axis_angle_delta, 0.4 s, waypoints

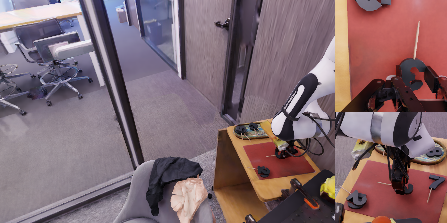R 378 -244 33, -1 1 -100, 95 -32 -1, 39. Camera 64 439 839, 71 -31 -64, -47 -88 -10

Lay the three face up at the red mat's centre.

position: -0.1 0.3 -1.8; rotation: -0.21 -0.10 -0.97 2.2; gripper: 0.0
